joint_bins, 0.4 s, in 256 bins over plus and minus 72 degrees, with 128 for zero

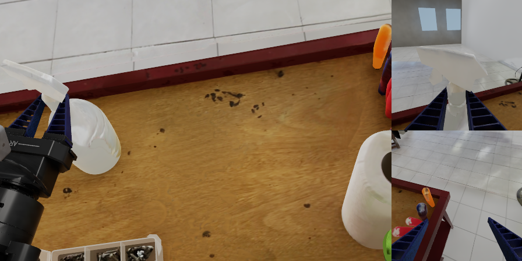R joints -10 -7 -6 -137 -14 88 -93, 432 -220 145, 78 12 -62, 15 -99 -1, 103. L joints -8 48 10 -71 -37 -45 8, 516 394 193, 89 -47 0, -47 -88 1, 31. Camera 67 190 796, 48 3 -88, -25 -95 -17

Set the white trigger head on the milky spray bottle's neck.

128 128 128 128 128 128 128 255 128 128 128 128 128 128 128 114
